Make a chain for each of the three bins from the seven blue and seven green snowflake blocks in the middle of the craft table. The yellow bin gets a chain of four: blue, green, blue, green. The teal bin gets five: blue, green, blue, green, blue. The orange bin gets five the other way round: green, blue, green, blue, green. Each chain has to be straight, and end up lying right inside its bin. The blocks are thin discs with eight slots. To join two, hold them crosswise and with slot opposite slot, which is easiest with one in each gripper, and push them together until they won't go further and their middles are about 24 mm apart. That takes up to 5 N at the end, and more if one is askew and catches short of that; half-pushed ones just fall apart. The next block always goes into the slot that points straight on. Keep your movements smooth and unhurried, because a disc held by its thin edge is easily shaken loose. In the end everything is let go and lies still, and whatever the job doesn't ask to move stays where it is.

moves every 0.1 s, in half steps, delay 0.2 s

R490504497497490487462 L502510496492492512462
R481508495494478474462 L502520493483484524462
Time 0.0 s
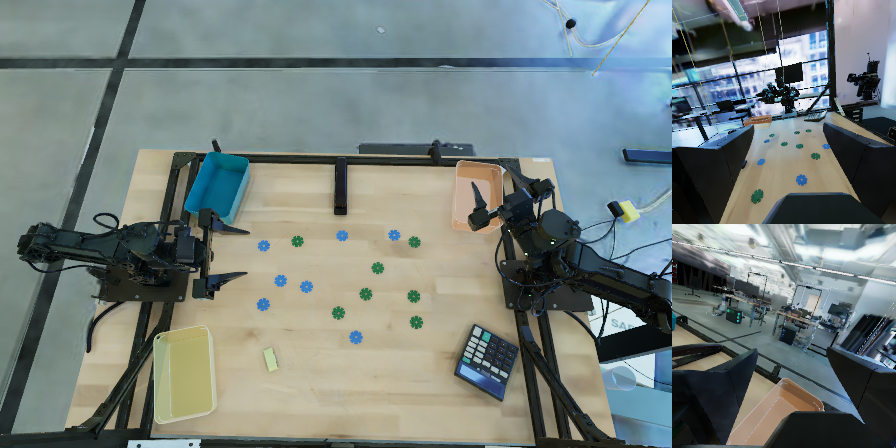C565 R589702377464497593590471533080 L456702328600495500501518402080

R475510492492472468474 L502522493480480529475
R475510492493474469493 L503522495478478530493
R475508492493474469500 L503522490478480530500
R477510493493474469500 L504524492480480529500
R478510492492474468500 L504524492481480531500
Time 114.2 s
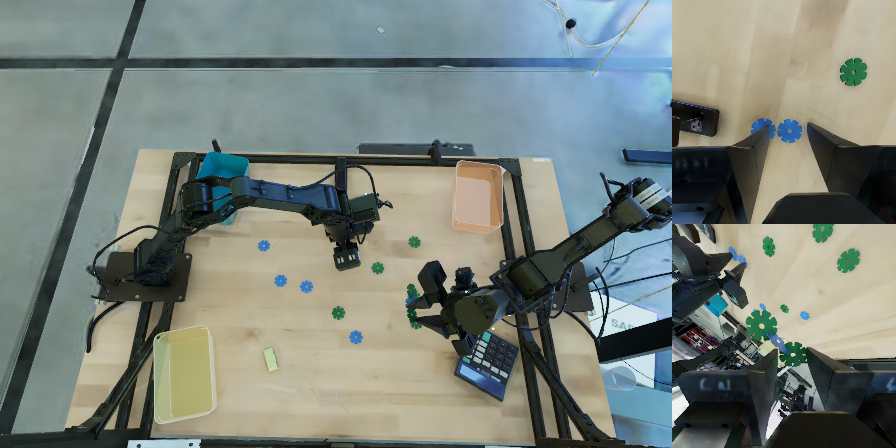C565 R541714300431572503549550429032 L508754355517598504519501402042

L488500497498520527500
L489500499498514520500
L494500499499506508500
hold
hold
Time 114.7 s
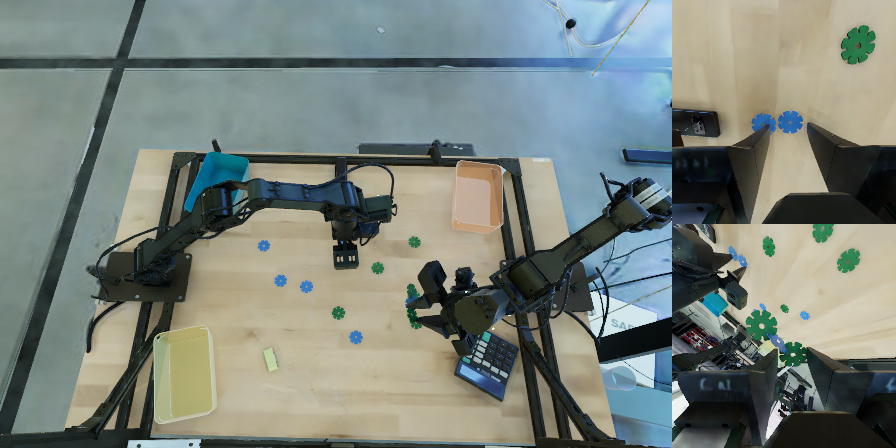C565 R541714300431572503549550429032 L506754354500600501506501400042

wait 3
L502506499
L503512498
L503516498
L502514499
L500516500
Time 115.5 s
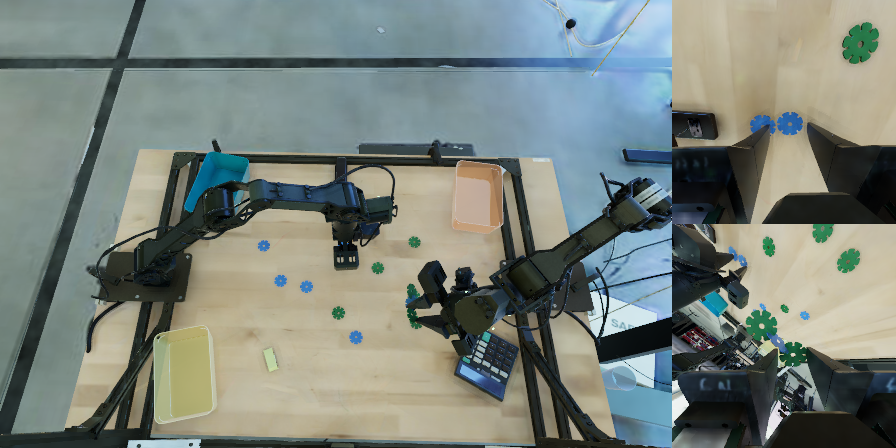C565 R541714300431572503549550429032 L507756354500600501506501400042

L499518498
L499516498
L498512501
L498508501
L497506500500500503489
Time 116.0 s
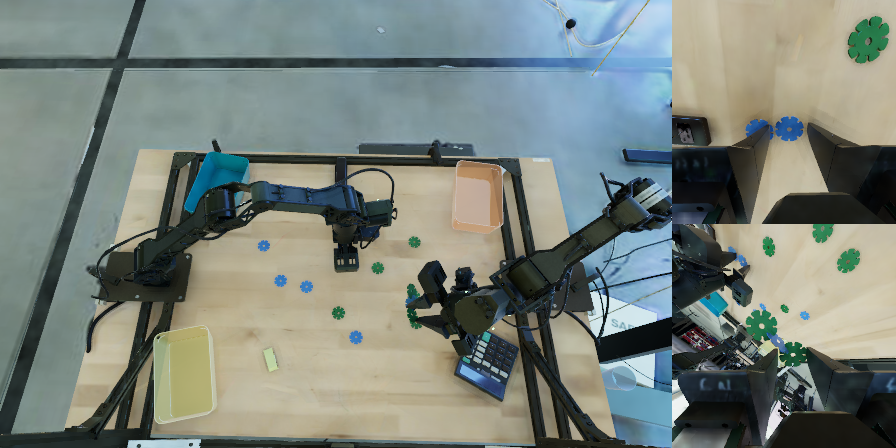C565 R541714300431572503549550429032 L507758354501600502506502400042

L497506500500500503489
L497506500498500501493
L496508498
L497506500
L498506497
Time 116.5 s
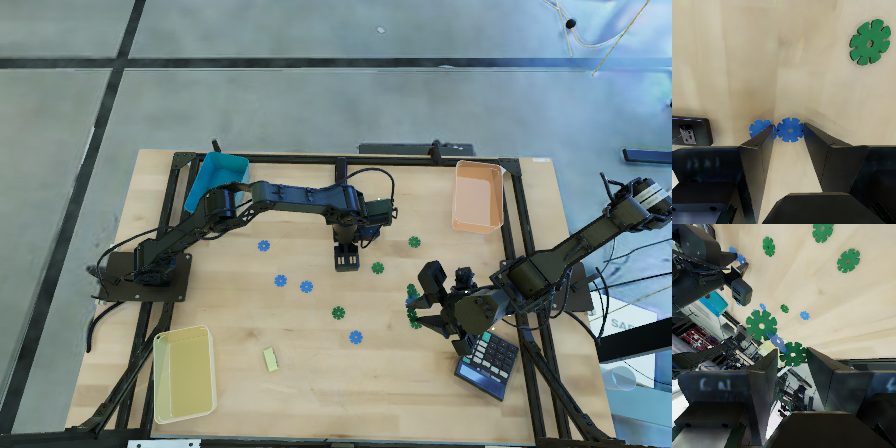C565 R541714300431572503549550429032 L507758354501600502506502400033

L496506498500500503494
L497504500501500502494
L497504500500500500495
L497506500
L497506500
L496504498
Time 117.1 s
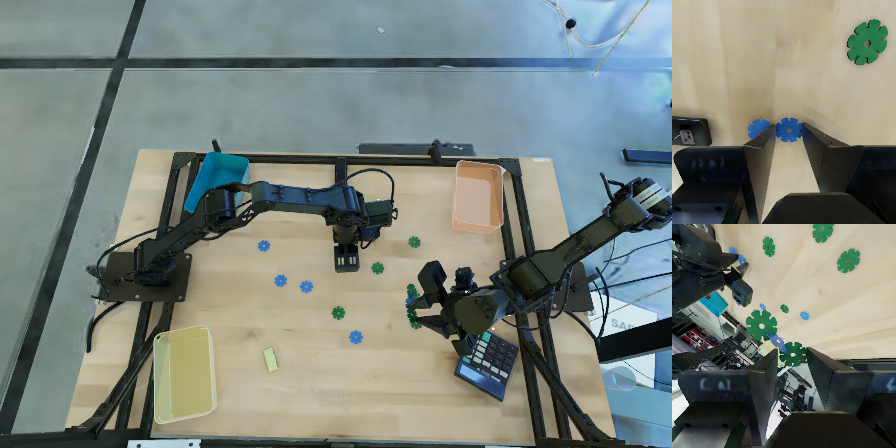C565 R541714300431572503549550429032 L507758354501600502506502400029

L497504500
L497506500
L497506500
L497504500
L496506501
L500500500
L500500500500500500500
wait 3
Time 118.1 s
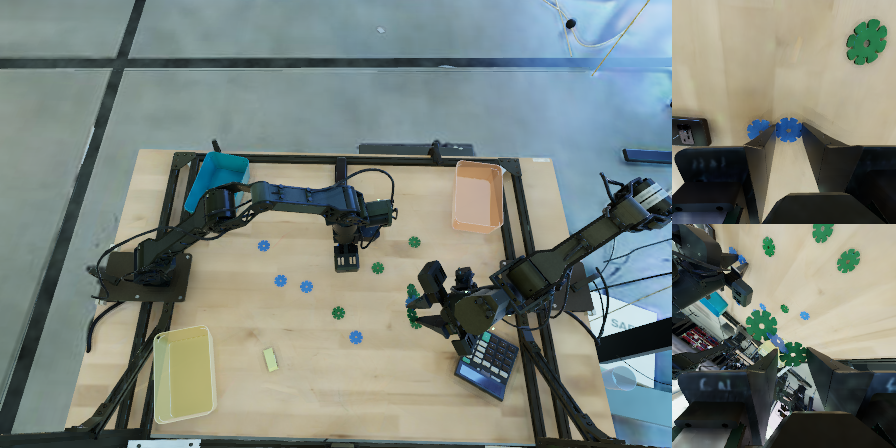C565 R541714300431572503549550429032 L507758354501600502506502400028

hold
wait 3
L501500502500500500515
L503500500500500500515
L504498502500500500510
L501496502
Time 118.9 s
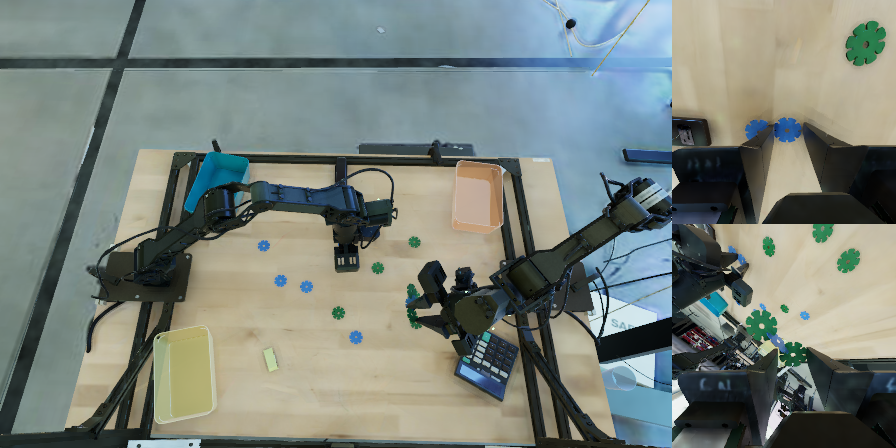C565 R541714300431572503549550429032 L507758354501600502506501400041

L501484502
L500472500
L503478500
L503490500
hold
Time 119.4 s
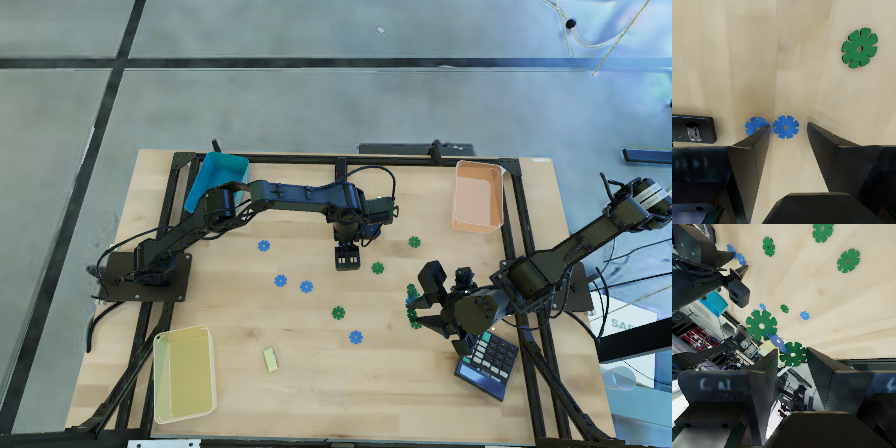C565 R541714300431572503549550429032 L507755354501600501506501400042

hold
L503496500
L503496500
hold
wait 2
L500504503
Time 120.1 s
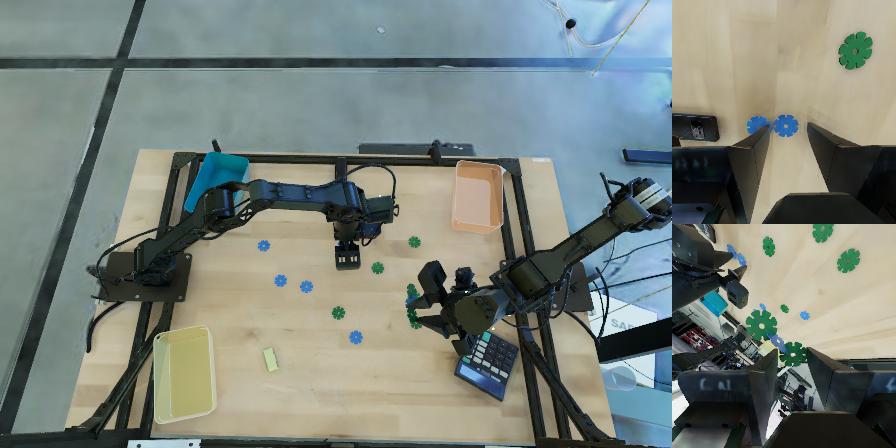C565 R541714300431572503549550429032 L508754354501600501506501400042

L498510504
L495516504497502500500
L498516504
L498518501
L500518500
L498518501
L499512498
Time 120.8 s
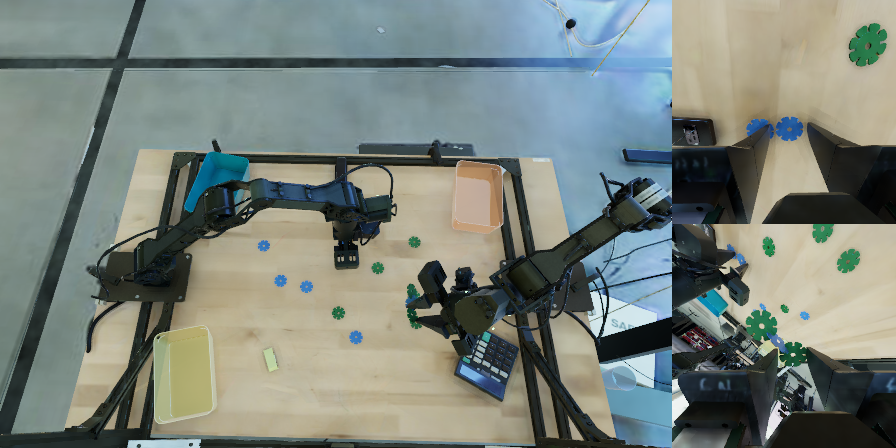C565 R541714300431572503549550429032 L507758355502600500505500400042

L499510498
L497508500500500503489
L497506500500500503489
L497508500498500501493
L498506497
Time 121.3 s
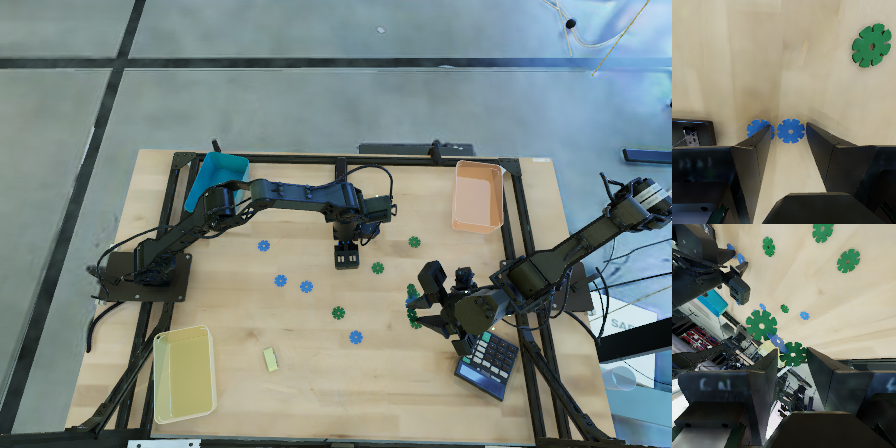C565 R541714300431572503549550429032 L507758356502600502506502400034

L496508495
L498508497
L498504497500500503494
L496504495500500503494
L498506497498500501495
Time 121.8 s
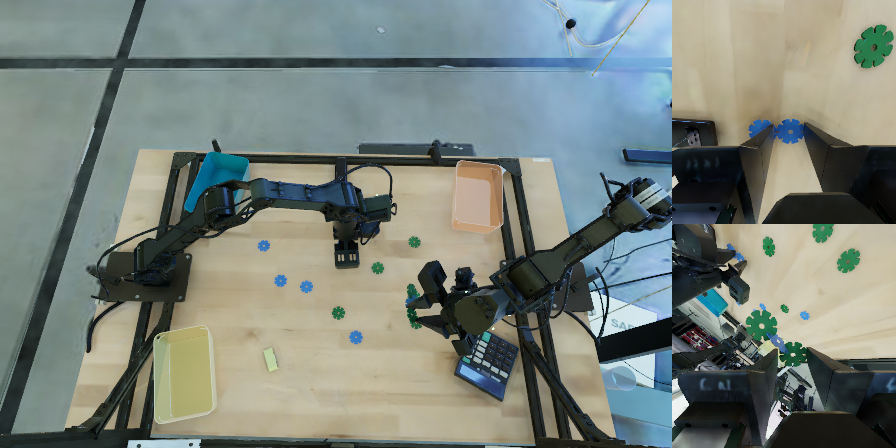C565 R541714300431572503549550429032 L508758356502600501506501400032

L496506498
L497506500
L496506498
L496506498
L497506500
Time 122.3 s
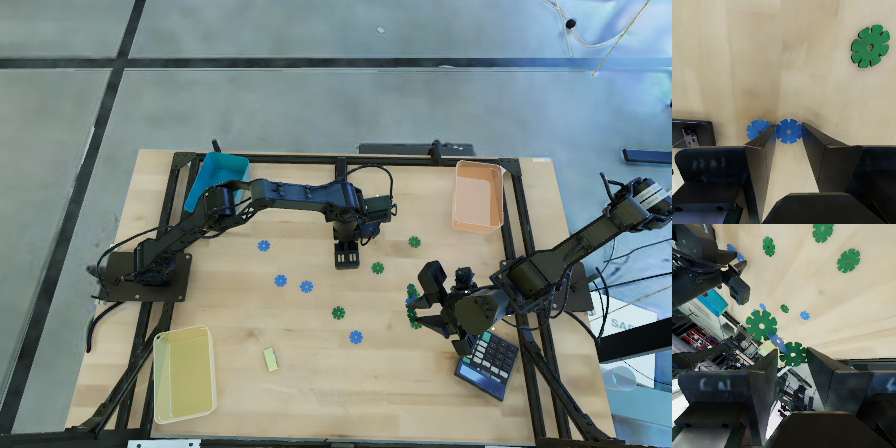C565 R541714300431572503549550429032 L508758355503600501506500400028

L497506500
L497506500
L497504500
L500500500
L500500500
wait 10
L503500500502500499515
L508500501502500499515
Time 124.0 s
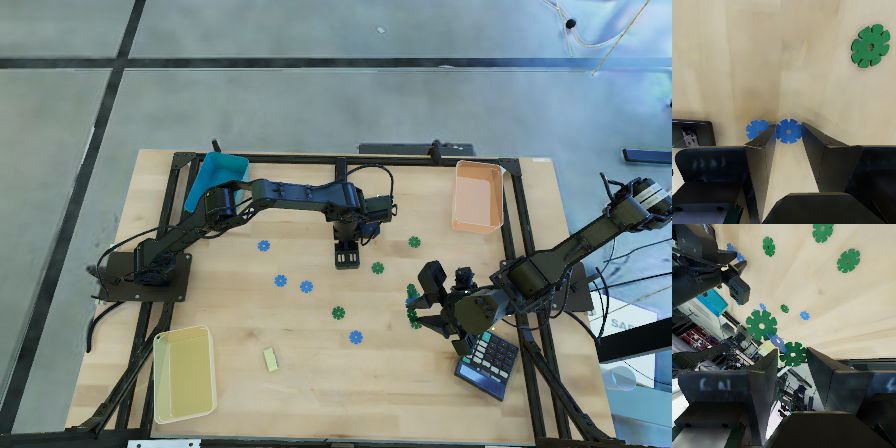C565 R541714300431572503549550429032 L508758355502600500506500400028

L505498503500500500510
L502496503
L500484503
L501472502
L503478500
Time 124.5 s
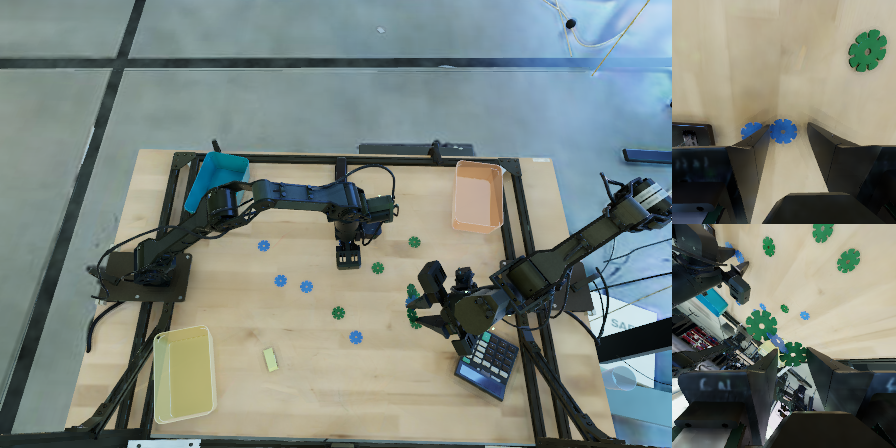C565 R541714300431572503549550429032 L508758355502600500505500400042

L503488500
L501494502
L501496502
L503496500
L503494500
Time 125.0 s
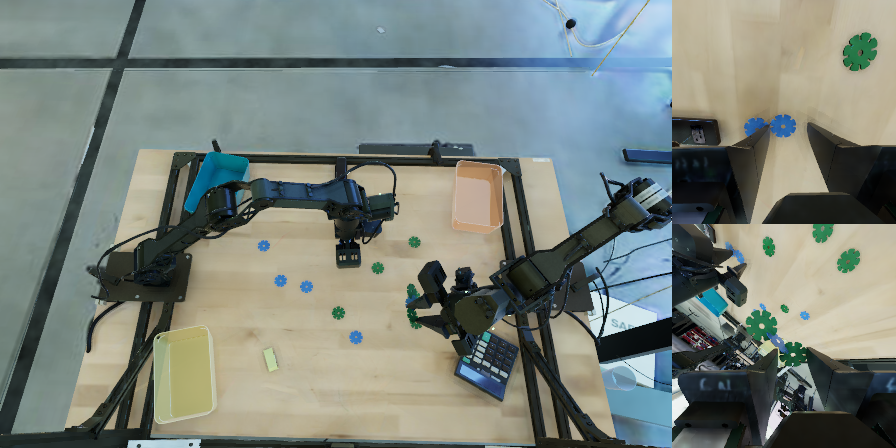C565 R541714300431572503549550429032 L508755355501600500505500400042

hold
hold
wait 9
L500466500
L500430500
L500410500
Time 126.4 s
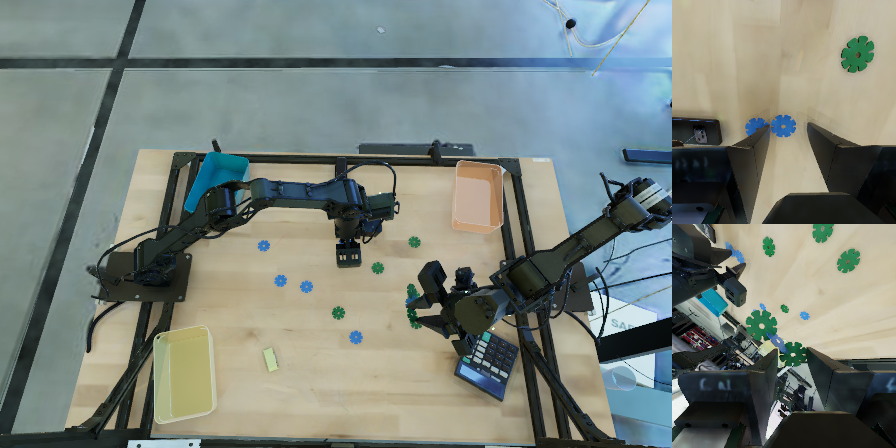C565 R541714300431572503549550429032 L509753355502600500505500400042

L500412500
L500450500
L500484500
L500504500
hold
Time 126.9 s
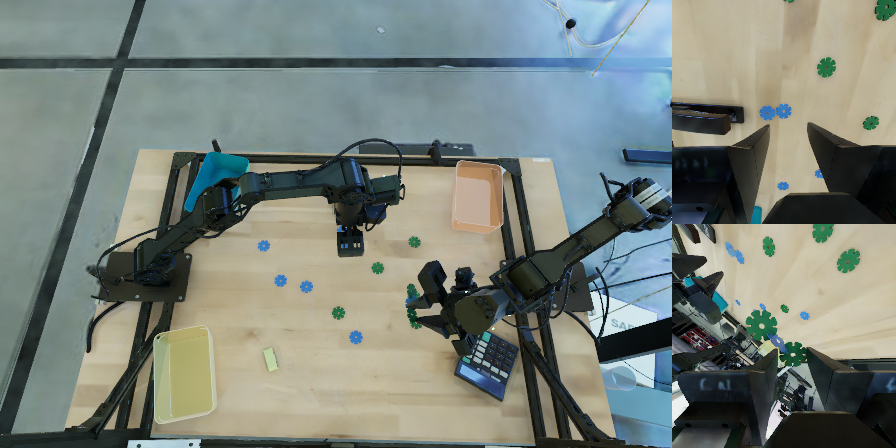C565 R541714300431572503549550429032 L509737355502600500505500400042

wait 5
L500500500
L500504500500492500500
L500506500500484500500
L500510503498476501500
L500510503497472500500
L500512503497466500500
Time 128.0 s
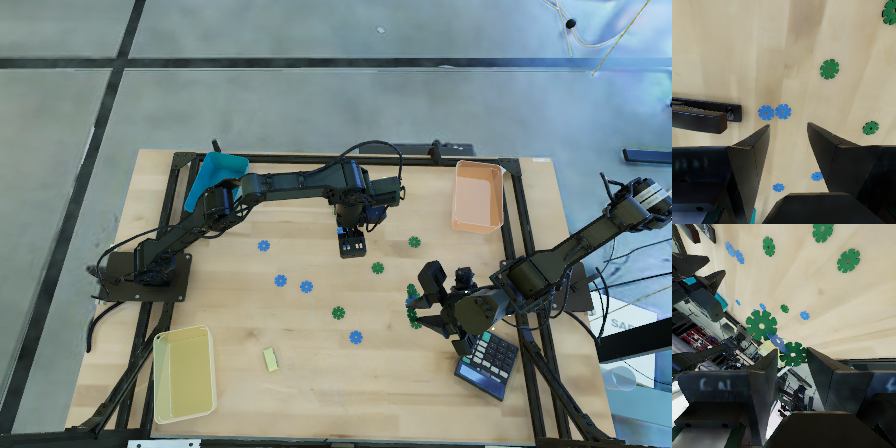C565 R541714300431572503549550429032 L509738355502600500514500401042

L500518503498460501500
L498518501498454501500
L498520501498450501500
L500520503498448501500
L500520503498446501500
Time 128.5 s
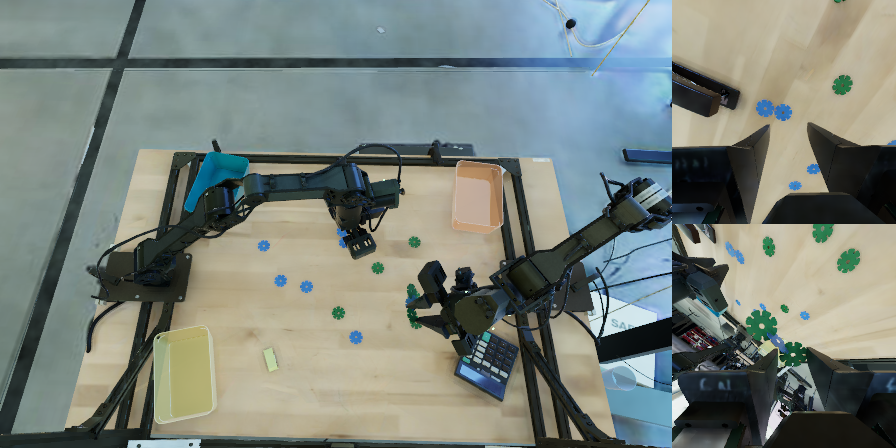C565 R541714300431572503549550429032 L509742356501600500549499413042

L498522504498444501500
L497520502497444500500
L497522502497444500500
L498520501498446501500
L498520501498446501500
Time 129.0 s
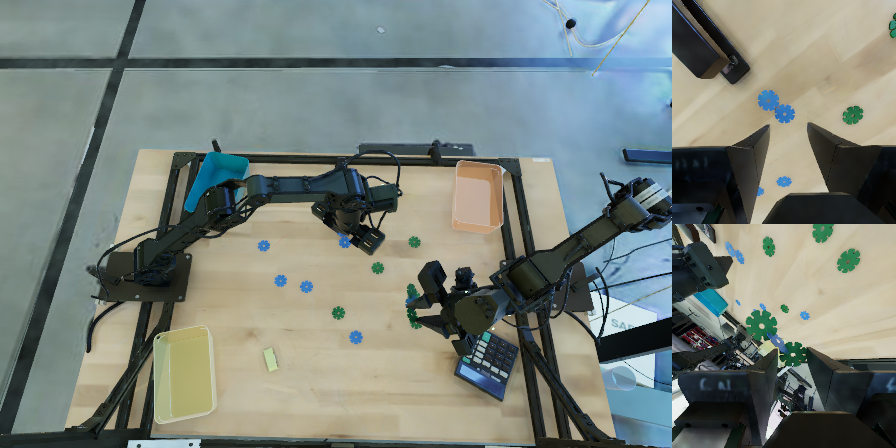C565 R541714300431572503549550429032 L508747356500600500584500445042

L498520501498450501500
L497520502498452501500
L497516502498456501500
L497514502498462501500
L498514504498468501500
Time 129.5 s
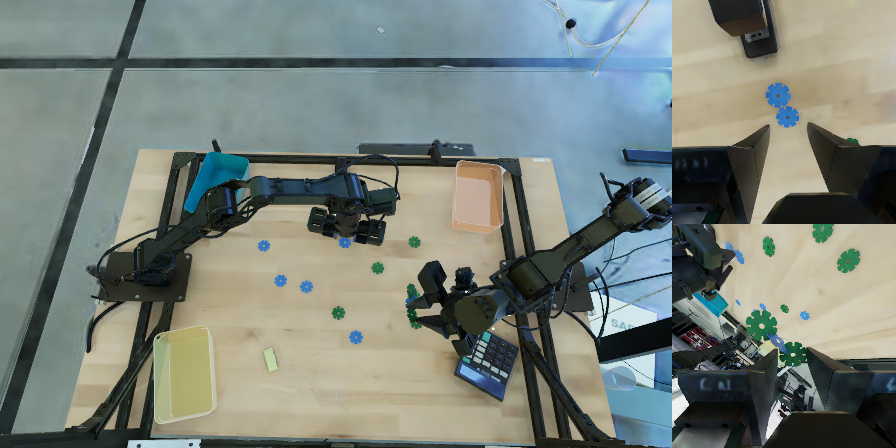C565 R541714300431572503549550429032 L507752356499600500599501486042

L497512502500474500500
L498510501500480500500
L500504500500488500500
hold
hold
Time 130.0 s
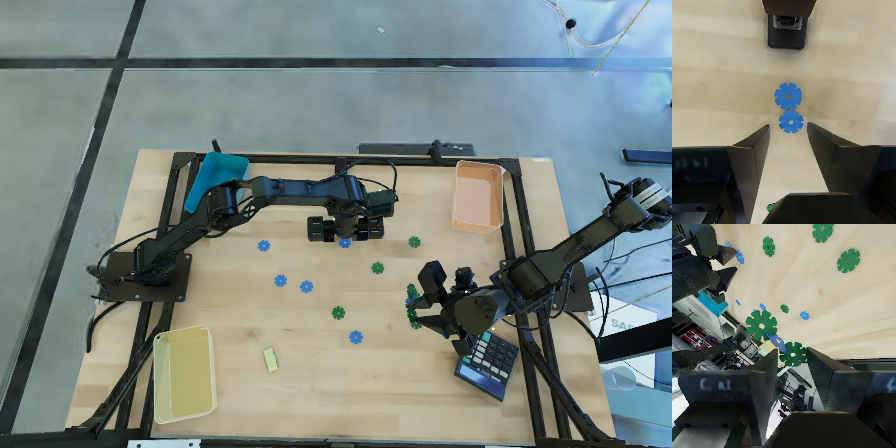C565 R541714300431572503549550429032 L507754357499600500600501507042

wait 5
L501504502
L501514504
L501518504
L501518504
L501516502
L500516500
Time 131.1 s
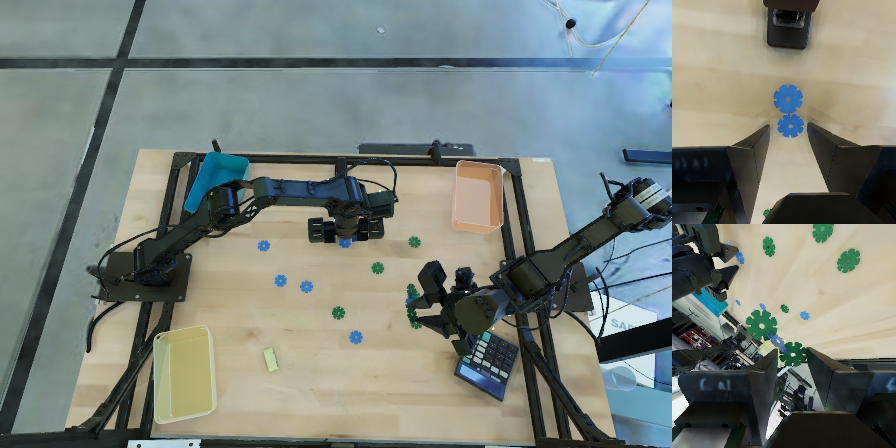C565 R541714300431572503549550429032 L507757357499600500600501507042

L500514500
L500512500
L497510500
L497506500500500503489
L497504500500500503489
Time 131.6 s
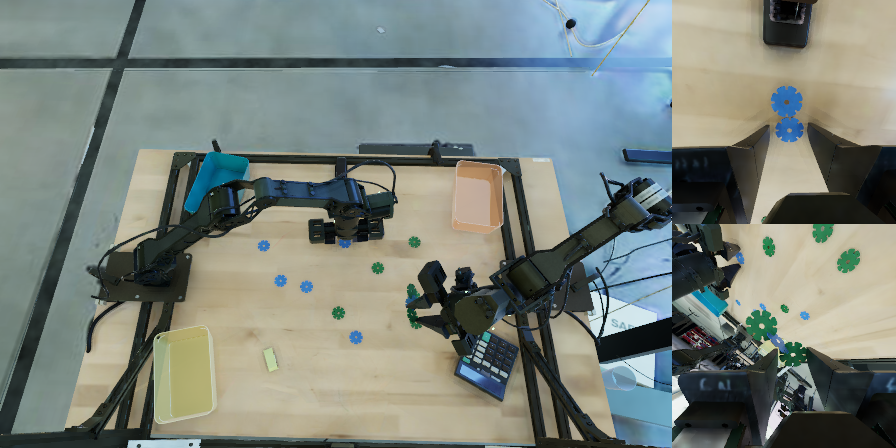C565 R541714300431572503549550429032 L508758358500600500600500507042

L497504500500500503493
L496506498
L496506498
L496506498
L494506499498500501494
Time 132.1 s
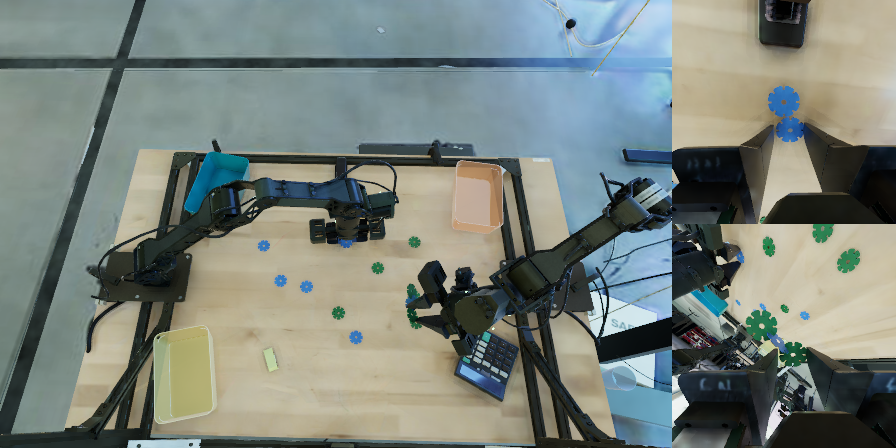C565 R541714300431572503549550429032 L508758358501600500600499507033

L496504501498500501494
L497504500500500503495
L497504500
L497504500
L497506500500502500506
L497504500
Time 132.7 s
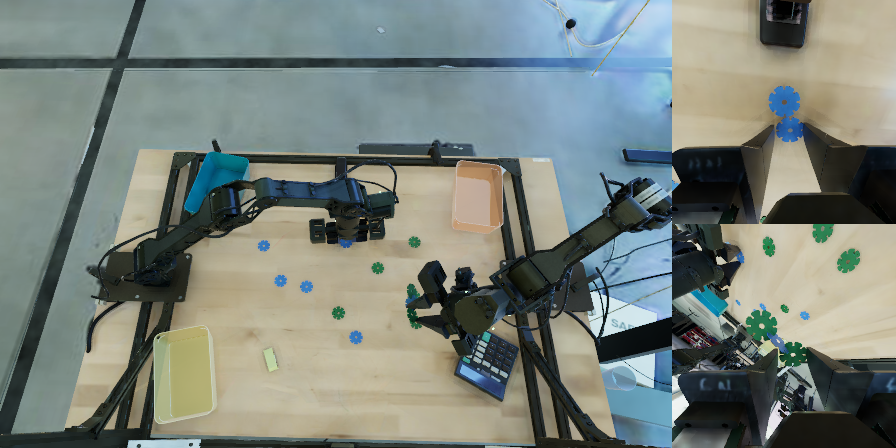C565 R541714300431572503549550429032 L508758358500600500600500507031

L496504498
L496502501
L500500500
L500500500
hold
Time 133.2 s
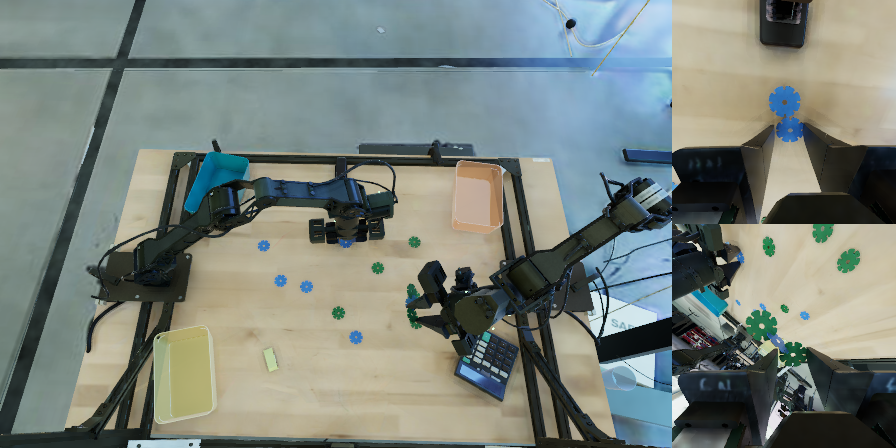C565 R541714300431572503549550429032 L508758358501600500600499506031

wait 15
L499494498
L497488500
L504480489504510489500
L510476474508522478500
L516466449512528473500
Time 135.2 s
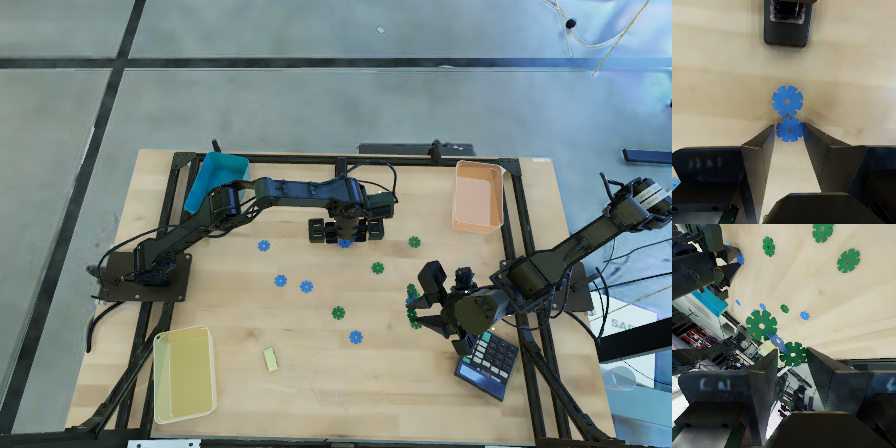C565 R541714300431572503549550429032 L507757357500600500600500505031

L517454435513526474500
L518460429509522480500
L519470431508518481500
L520474433506516482500
L512482460504510489500
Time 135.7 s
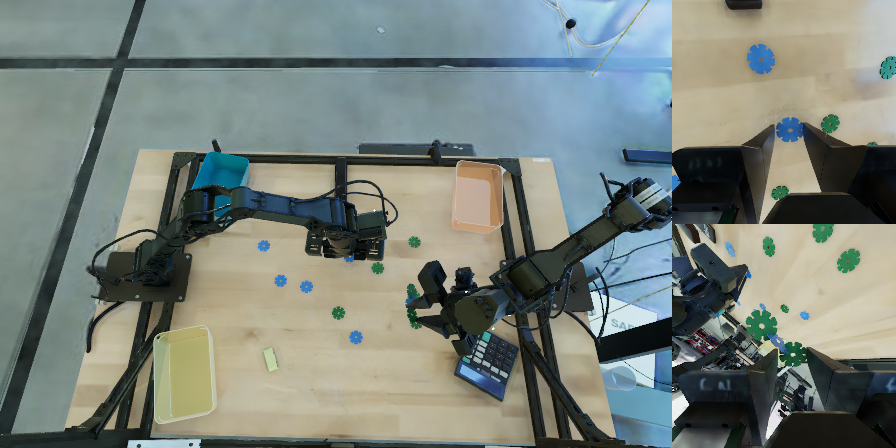C565 R541714300431572503549550429032 L511749342521598506597481482031

L513476462504510489500
L515468452507514487500
L520458435508518484500
L512472460504510489500
L518462449506514485500
